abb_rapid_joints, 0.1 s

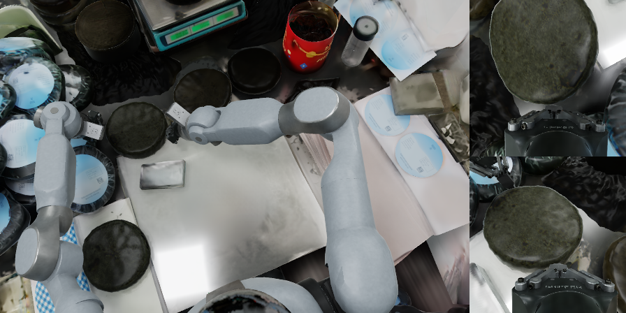R joints 16 70 -93 73 107 -18 14, 636 -18 45, 47 33 -82, 58 -82 1, 0. L joints 6 -71 28 -36 41 -25 58, 729 165 47, 30 -21 -93, -69 62 -36, 0. Camera 78 -15 1277, 30 -13 -95, -40 -92 0
T_ROB_R: MoveAbsJ [16.0,69.6,-93.3,72.8,107.4,-18.0,14.4], vmax, fine, tool0;
T_ROB_R: g_MoveTo 0.0;
T_ROB_L: MoveAbsJ [6.1,-71.3,28.2,-36.1,40.5,-24.8,57.7], vmax, fine, tool0;
T_ROB_L: g_MoveTo 0.0;

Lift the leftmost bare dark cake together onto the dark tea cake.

T_ROB_R: MoveAbsJ [16.9,69.4,-93.0,73.8,107.9,-18.6,14.8], vmax, fine, tool0;
T_ROB_L: MoveAbsJ [6.0,-70.7,27.8,-37.7,40.0,-24.4,58.9], vmax, fine, tool0;
